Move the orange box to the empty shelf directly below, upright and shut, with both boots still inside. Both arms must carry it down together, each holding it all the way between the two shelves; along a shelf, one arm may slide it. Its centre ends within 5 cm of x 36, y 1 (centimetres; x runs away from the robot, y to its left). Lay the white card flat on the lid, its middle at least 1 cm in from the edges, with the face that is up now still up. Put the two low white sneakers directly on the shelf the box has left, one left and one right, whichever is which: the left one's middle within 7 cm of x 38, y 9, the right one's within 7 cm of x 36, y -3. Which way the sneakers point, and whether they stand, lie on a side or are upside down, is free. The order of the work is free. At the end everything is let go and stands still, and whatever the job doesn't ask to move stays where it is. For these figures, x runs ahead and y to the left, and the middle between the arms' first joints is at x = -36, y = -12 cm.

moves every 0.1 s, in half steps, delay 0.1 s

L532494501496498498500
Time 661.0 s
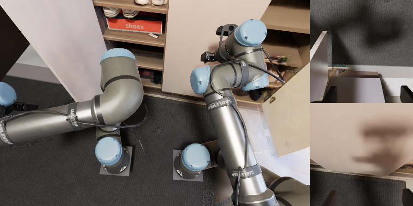C560 R565649384505587549600498492088 L350678343503588548401497511088

L562488503494496499500
L609478503488494497495
L628476499486492495495
L648472493481490494500
L650474489479490494500
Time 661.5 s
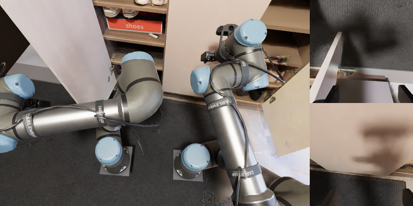C560 R565649384505587549600498492088 L369674343503591541400501507083

L650474489480490496500
L650474493480490496500
L651476503484490497500
L650476511486492497500
L645476534494494499500
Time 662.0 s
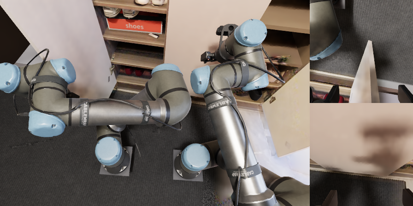C560 R565649384505587549600498492088 L403668342504596527400505499083

L639476552502498500500
L622476584516502501500
L607474603528506502500
L589470625538510499500
L580468630542512498500
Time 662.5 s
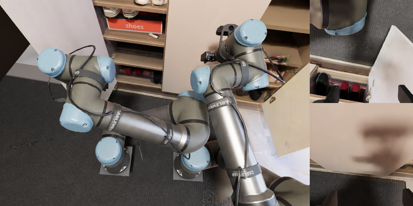C560 R565649384505587549600498492088 L429663356504594533400505499083

L576464634542514496500
L578464632544514496500
L584462629544514494500
L585462625546514496500
L593460618548514494500
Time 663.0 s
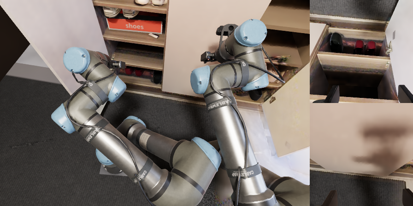C560 R565649384505587549600498492088 L449654388511576564401505512083

L596460614550514494500
L598460610550516494500
L598462608550516494500
L582470585542512494500
L568478564534508493500
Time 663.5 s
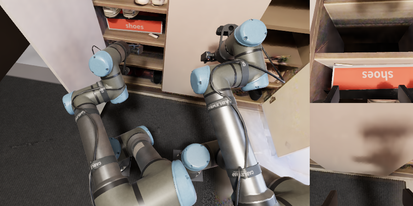C560 R565649384505587549600498492088 L470645413523545586403501525083

L535488531518504496500
L515498513508502499500
hold
hold
hold
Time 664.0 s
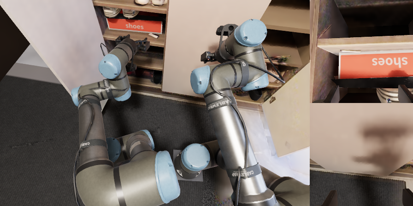C560 R565649384505587549600498492088 L476643419526534590404500527083

hold
L516508521504502498500
L530516542508504497500
L548530570512506495500
L555534582514508495500
L562536589514508495500
L562536589516508495500
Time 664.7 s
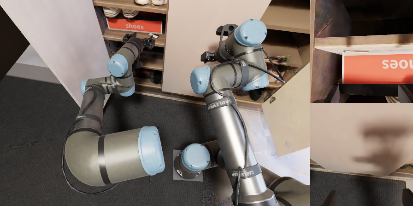C560 R565649384505587549600498492088 L485648431530527592405501531083

L557540583514506495500
L551544580512506495500
L533542557506504497500
L519540538
L505524516
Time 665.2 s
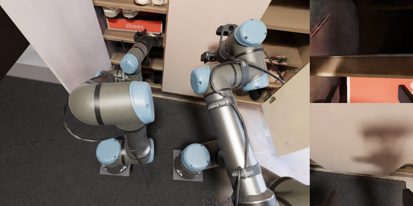C560 R565649384505587549600498492088 L496657448535518592407501536083

L503510508
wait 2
L500500500
L500502500
L500506500
L500508500
L500506500
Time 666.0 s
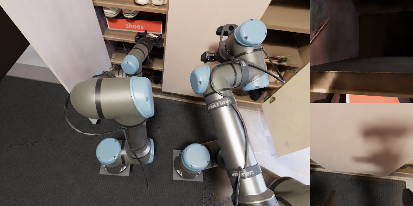C560 R565649384505587549600498492088 L496660449535518592407501536083

L500506500
L500506500
L500508500
L500508500
L500506500
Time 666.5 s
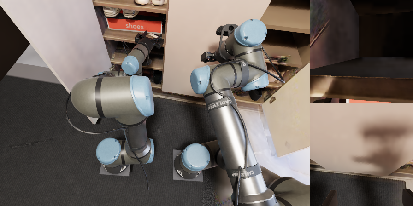C560 R565649384505587549600498492088 L496661449535518592407501536083

L500506500
L500506498
L500508498
L500508500
L500506500
